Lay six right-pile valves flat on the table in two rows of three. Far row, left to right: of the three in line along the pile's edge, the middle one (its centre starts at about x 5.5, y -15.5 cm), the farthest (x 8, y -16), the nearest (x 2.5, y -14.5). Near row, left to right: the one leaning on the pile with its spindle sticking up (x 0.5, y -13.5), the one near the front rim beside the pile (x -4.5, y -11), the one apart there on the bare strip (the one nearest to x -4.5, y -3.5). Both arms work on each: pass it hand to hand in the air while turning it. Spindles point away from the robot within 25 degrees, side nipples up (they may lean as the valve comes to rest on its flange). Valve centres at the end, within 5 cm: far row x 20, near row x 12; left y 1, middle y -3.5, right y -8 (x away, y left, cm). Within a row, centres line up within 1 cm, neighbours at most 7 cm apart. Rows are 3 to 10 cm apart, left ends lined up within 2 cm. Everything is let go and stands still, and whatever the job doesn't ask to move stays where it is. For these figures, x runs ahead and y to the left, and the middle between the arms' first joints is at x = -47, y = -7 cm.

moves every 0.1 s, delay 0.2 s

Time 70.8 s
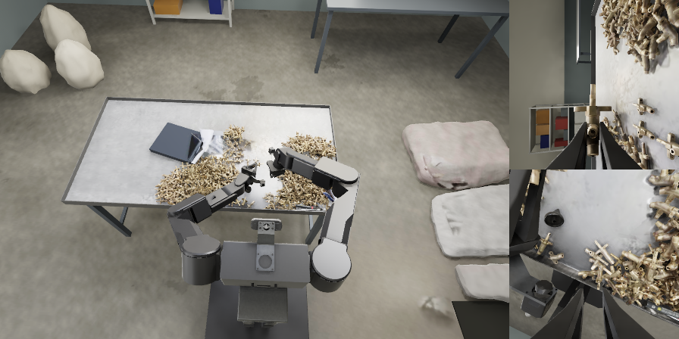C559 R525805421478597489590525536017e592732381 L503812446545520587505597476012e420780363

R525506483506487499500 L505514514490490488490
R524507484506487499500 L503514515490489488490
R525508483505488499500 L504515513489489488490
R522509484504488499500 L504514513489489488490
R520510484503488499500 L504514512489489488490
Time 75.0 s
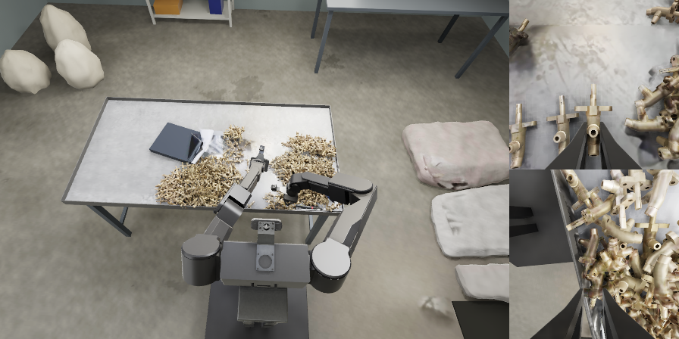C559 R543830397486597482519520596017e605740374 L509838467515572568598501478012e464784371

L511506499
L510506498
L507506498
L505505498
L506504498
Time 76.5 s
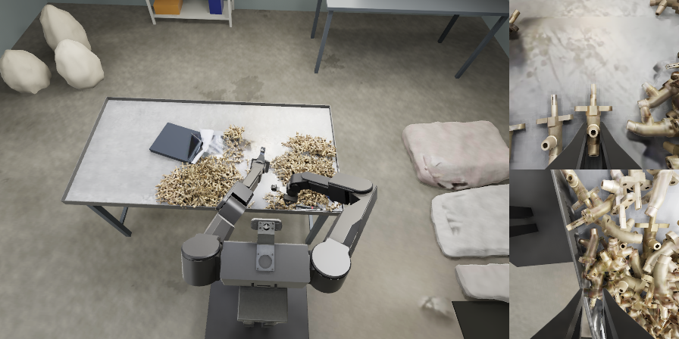C559 R543830397486597482519520596017e605740374 L511842468515572568598501478012e467781373

hold
L502501499
hold
L501500499500501499516
L501500499500501499516
L499499501500500500513
L498499501
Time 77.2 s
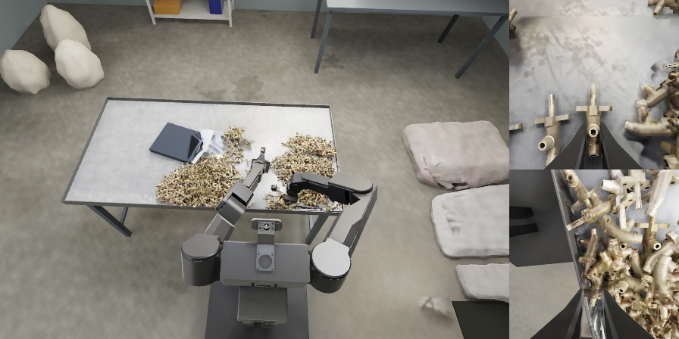C559 R543830397486597482519520596017e605740374 L512842468516572568597500477024e467781373

R500500501 L498495499
R499500502 L498491497
R498500505 L499481497
R497500507 L492482495
R498500509 L486479487503502501500
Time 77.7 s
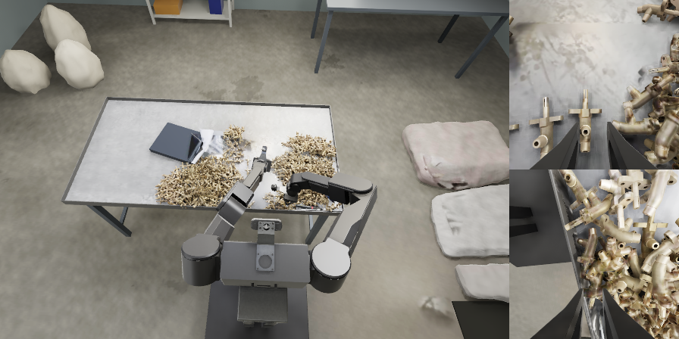C559 R542830398487598482519520596017e604740374 L514837466517573566597498477025e463784370

R498500510 L485476479504505500500
R499500507 L489484485505504500500e469513487
R498499507 L489483485505504501500e470509489
R497499506 L490478478504506502500
R495499507 L487468475506506499500
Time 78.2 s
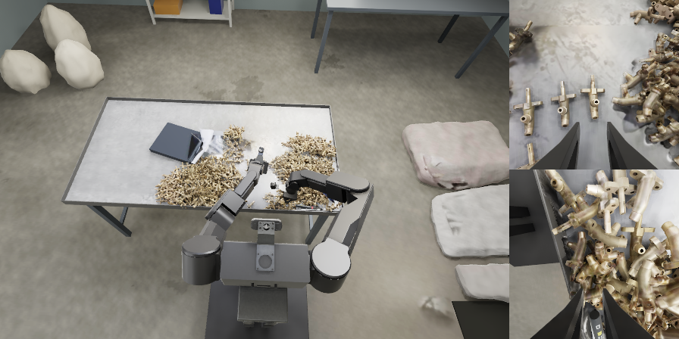C559 R542831401487598483518520596017e602740376 L510831458520572567596499473025e452791364

R496498505 L489484481504504500500
R495498504 L490485482504503501500
R494498505 L490480477503504501500
R491498506 L486475471505506501500
R493498504 L486485481504504501500
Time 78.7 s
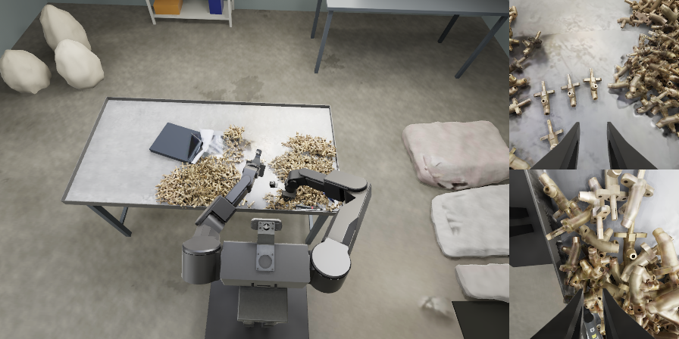C559 R540831404487598483519519596017e599741377 L505818447527567569594499465025e440794358

R492498504 L488486480504504502500
R491498505 L489483474504504503500
R488498505 L486482471505504503500
R486497505 L484485470506504504500
R485497505 L486485469507504506500
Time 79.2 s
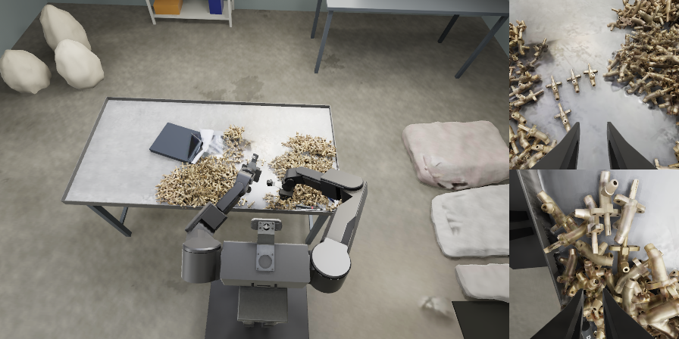C559 R536831405487598483518519596017e596741378 L499810436529563572591504459025e430796351

R489498504 L490491475504503505500
R489498503e495505501 L491494478504501505500
R490499503e496505501 L490494479505500506500
R489500501 L492499480503501505500
R492503500 L491502483503501505500
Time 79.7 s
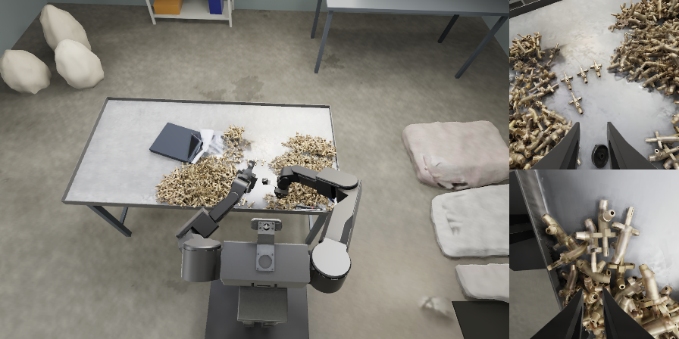C559 R530830407487598483518520596017e592742380 L495805426526559577590515458025e423797345

R495503500 L492501486503500506500
R495504500 L492503485502499506500e495504487
R496503499 L495503490501500504500e497504490
R498503499 L496503491501500503500
R499505499 L495500493503499504500
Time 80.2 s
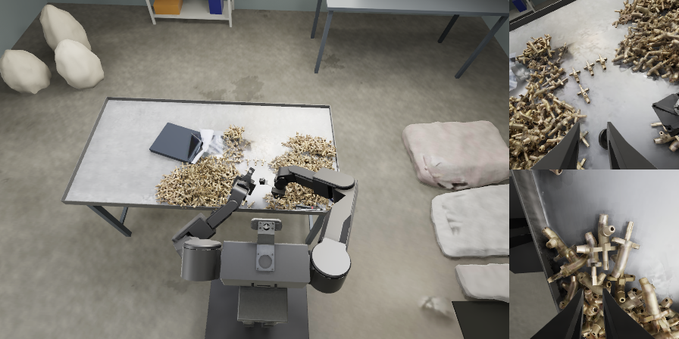C559 R528832407487598482518520596017e590744380 L493805420522557579588522459025e420798341

R499506499 L495500491503499504500
R499505499 L496504491501500504500
R499505498 L495504493500500503500
R500507498 L493502495501499503500
R500506498 L494502496
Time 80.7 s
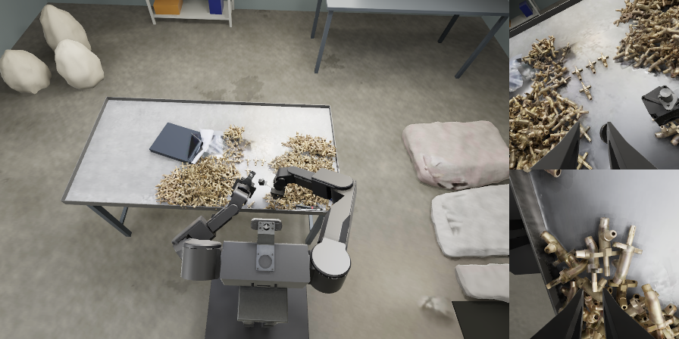C559 R527834407486597482518520596017e589745380 L492804418519555582588528461025e420799339

R500504498 L496504495
L496504497
L496503497
L495503498
L496503498
L497503498
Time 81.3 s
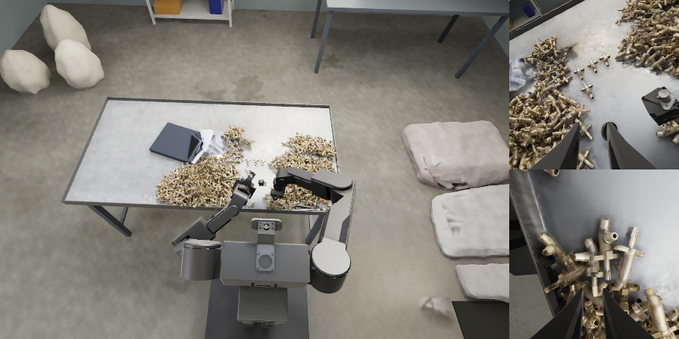C559 R527835407486597482519520596017e588746380 L491805418518554582588529462025e420800339

L499502498
L499500499
hold
hold
hold
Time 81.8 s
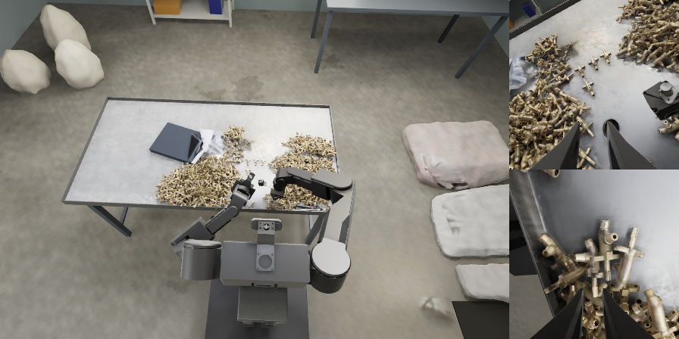C559 R527835407486597482519520596017e588746381 L491805417517555582588530462025e419799338

hold
R501501500
R502503500500500498500
R502505499500500497500
R501507498499499497500
R501506498
R501506499
R502505498
R502504498
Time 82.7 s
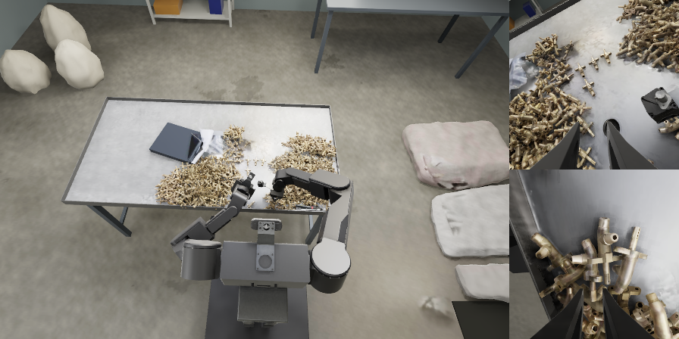C559 R527837406489598482519520596017e586747381 L491805417517555582588530462025e419799338

R501503498
R500502499
hold
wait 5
R500500500500500499483
R500500500500500499483
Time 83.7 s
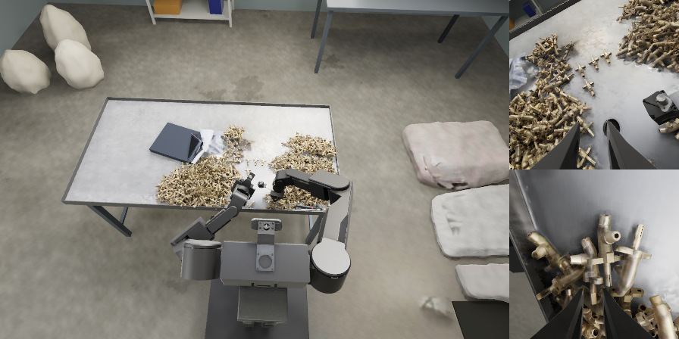C559 R528838406490598482519520596017e586747381 L491805417517555582588530462025e419799338

R499500500500500500495
hold
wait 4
R500498498 L500500500502502502500
R500496497 L500500500503503503500
R500494495 L501501499507506507500
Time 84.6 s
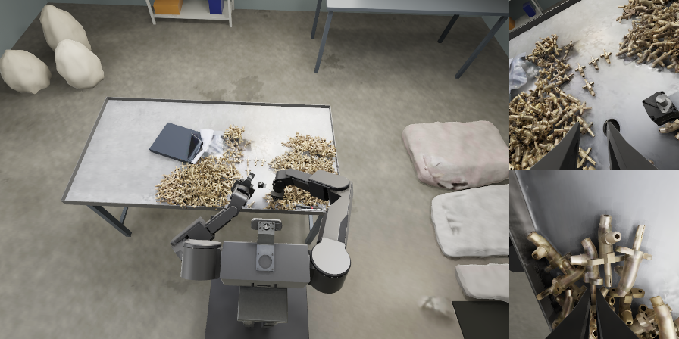C559 R528838406490598482519520596005e586747381 L490805417517554583587531462025e418799338

R500492494 L503500498510509510500
R500487495 L503505496510510511500
R500482497 L502505498511510511500
R499474497 L505509498510510511500
R497467498500498503496 L505511498510509512500
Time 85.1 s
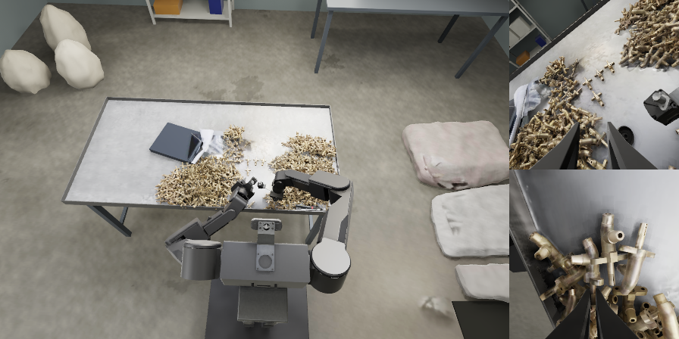C559 R528838405493598482522519596005e587746381 L492803417523539589575551458025e414796338

R492461509502499506497 L507514499509509512500
R492457518503501508497 L508514500509509512500
R499467522504503506497 L504512501505505508500
R499468526505500504497e506487500 L504509502505504506500
R496468528505496503497 L507505503508506508500
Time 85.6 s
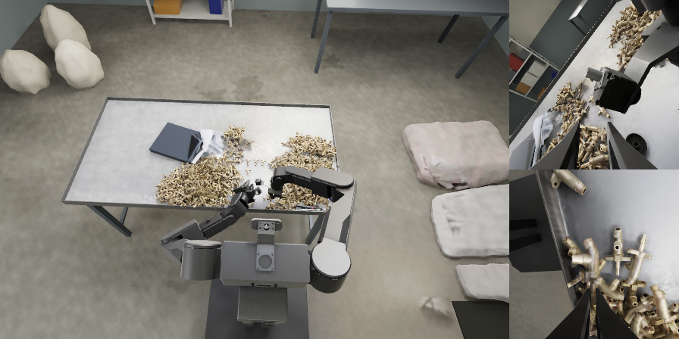C559 R523825406486597481516521596005e588741382 L496807415532526591557571460025e411794338

R491466533506497504497 L508508502506506508500
R488465536508495501497 L508508504508507509500
R486467534508493500497 L508507504509507509500
R488473530506494500497 L505509504506505508500
R492479528506495499497 L505507506504503506500
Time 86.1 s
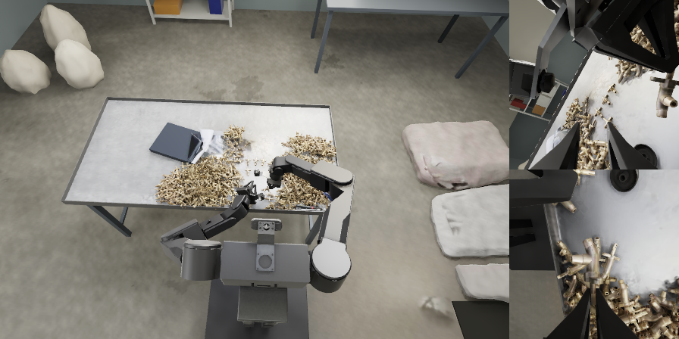C559 R519815415485598485505516598005e584737383 L500807415540516590544583466025e411793340

R495483526506495498497 L505506508503503505500
R494483523506495499497 L506504508503503504500
R496484519505497499497 L505503506502501502500
R498487517505497499496 L505504506
R499488517505496499496 L506503507
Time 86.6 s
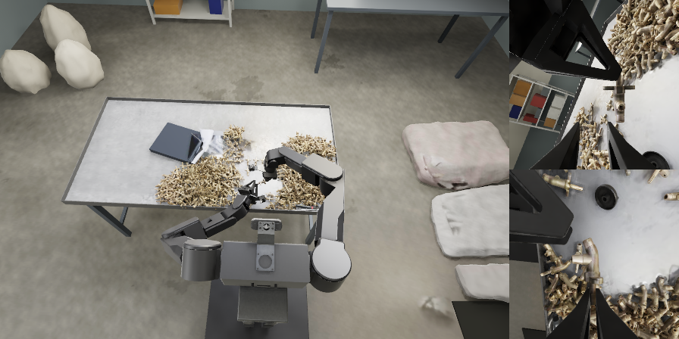C559 R515812422489599488495512599005e575734386 L501809417542514590536588470025e411792342

R497488516505496499496 L508501508
R498488515505497499496 L510500506
R500488513504497499496 L510501507
R501489512504497498496 L509501508
R500489512503499499496 L509500508
